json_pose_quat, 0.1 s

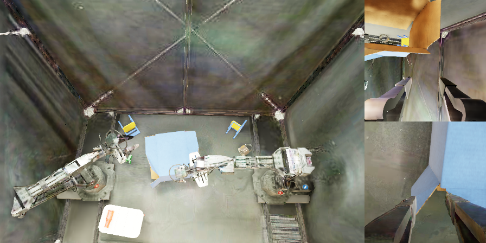R 13 -41 182, 2 22 -98, 95 29 9, 27. L 160 251 210, 52 -79 -32, 83 56 -3, 43. Camera -234 23 1239, 44 -1 -90, 2 -100 1
{"right": {"position": [0.013, -0.041, 0.182], "rotation": [0.054, -0.590, -0.800, -0.095], "gripper": 0.027}, "left": {"position": [0.160, 0.251, 0.210], "rotation": [0.509, 0.373, 0.721, -0.286], "gripper": 0.043}}

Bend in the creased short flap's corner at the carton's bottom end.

{"right": {"position": [0.017, -0.054, 0.183], "rotation": [0.086, -0.659, -0.741, -0.092], "gripper": 0.026}, "left": {"position": [0.158, 0.243, 0.210], "rotation": [0.465, 0.330, 0.746, -0.343], "gripper": 0.044}}
